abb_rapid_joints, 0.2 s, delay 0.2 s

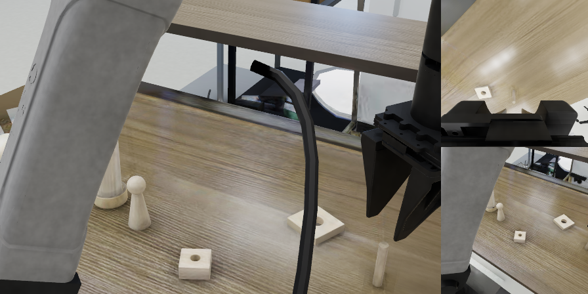R joints -34 116 94 -69 0 -1, 279 -192 83, -1 1 -100, -55 -83 0, 34. Camera -161 -277 402, 74 44 -51, 51 -86 0
MoveAbsJ [-34.5,115.6,94.1,-68.9,-0.2,-0.9], vmax, fine, tool0;
g_MoveTo 34.5;

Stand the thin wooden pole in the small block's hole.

MoveAbsJ [-34.3,116.5,89.7,-63.3,0.0,-0.7], vmax, fine, tool0;
g_MoveTo 24.5;
